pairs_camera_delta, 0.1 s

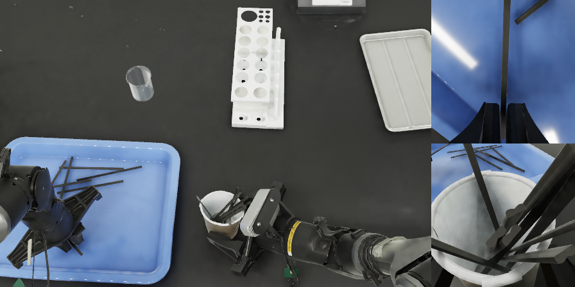R 17 127 865, -80 -14 58, 45 -78 43, 54. L -240 162 860, 4 48 88, 71 -63 31, 3. Camera 862, -4 -48 -87

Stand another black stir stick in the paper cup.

R: position x=+0 y=+0 z=+0 grip=-1 | L: position x=-3 y=-8 z=-16 rotation rx=+0.0 ry=-0.1 rz=-0.6 grip=-2
